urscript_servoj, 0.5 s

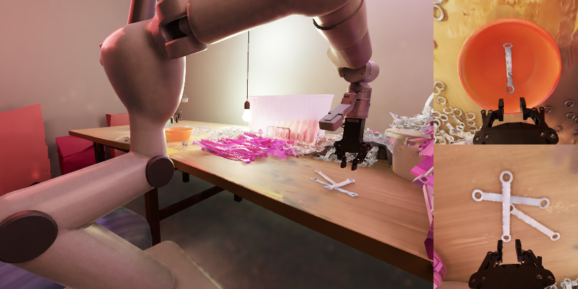R joints 110 72 -133 -77 -56 -66 19, 387 -492 61, 1 1 -100, 12 99 1, 22. L joints -108 69 121 -74 -10 -4 -78, 407 498 118, 0 0 -100, -100 7 0, 28. Camera -311 -681 244, 66 72 -20, 74 -67 0
servoj([1.9153, 1.2559, -2.3295, -1.3435, -0.9718, -1.1574, 0.3335]) # right
rq_move(177) # right
servoj([-1.8813, 1.2028, 2.1052, -1.2897, -0.1677, -0.0615, -1.3643]) # left
rq_move(154) # left

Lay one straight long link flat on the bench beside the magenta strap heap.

servoj([1.8048, 1.2710, -2.3149, -1.3608, -0.9505, -1.0540, 0.3534]) # right
rq_move(176) # right
servoj([-1.8827, 1.2027, 2.1066, -1.2901, -0.1677, -0.0616, -1.3641]) # left
rq_move(153) # left
